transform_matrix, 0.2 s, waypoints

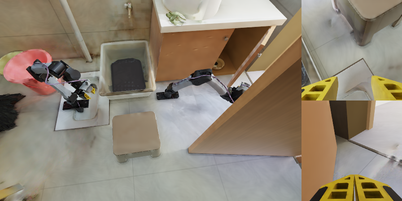R -101 -957 185, 65 -73 -20, -75 -66 -2, 0. L -129 165 324, -31 -55 -77, -87 49 0, 39. Camera -695 -140 1164, 50 -8 -86, -12 -99 2
right matrix: 0.123 -0.752 0.648 -0.101 -0.163 -0.659 -0.734 -0.957 0.979 -0.016 -0.204 0.185; gripper: 0.000
left matrix: -0.379 -0.871 -0.312 -0.129 -0.673 0.491 -0.553 0.165 0.635 0.000 -0.773 0.324; gripper: 0.039

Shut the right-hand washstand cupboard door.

right matrix: 0.111 -0.740 0.664 -0.089 -0.160 -0.672 -0.723 -0.970 0.981 -0.026 -0.193 0.183
left gripper: 0.040
